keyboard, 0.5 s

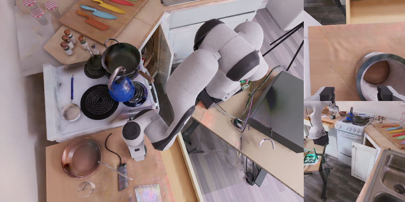R -82 934 151, -2 100 2, 26 3 -97, 50. Camera 1027, 0 93 37, 100 0 0

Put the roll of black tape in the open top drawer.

> z2
